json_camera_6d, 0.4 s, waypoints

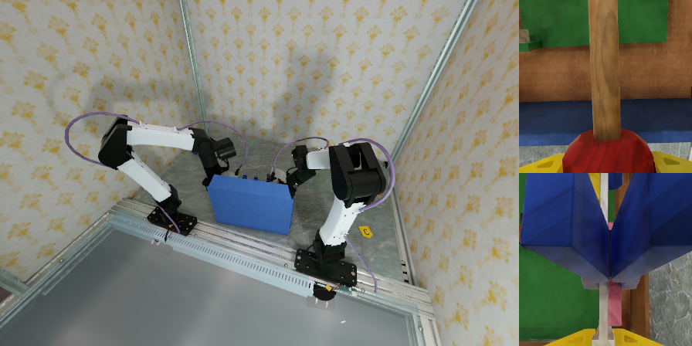R 69 82 871, -62 51 60, 19 -64 74, 8. L -158 76 855, 17 79 59, -21 62 -76, 33. Camera 710, 0 -77 -64
{"right": {"position": [0.069, 0.082, 0.871], "rotation": [-0.764, -0.570, -0.302, 0.187, -0.645, 0.741], "gripper": 0.008}, "left": {"position": [-0.158, 0.076, 0.855], "rotation": [0.963, -0.009, -0.269, -0.206, 0.615, -0.761], "gripper": 0.033}}

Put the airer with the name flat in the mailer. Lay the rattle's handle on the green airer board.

{"right": {"position": [0.070, 0.090, 0.868], "rotation": [-0.764, -0.577, -0.288, 0.186, -0.625, 0.758], "gripper": 0.000}, "left": {"position": [-0.151, 0.070, 0.854], "rotation": [0.957, -0.034, -0.290, -0.200, 0.645, -0.738], "gripper": 0.000}}
